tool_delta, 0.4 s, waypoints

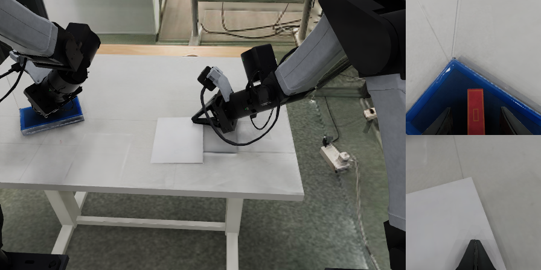R -13 500 594, -86 48 15, 24 13 96, 0. L -364 470 612, -63 69 36, 50 1 86, 39. Camera 515, 0 68 73, 100 0 0

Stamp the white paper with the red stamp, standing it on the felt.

R492499501500497503500 L500500500500500500461
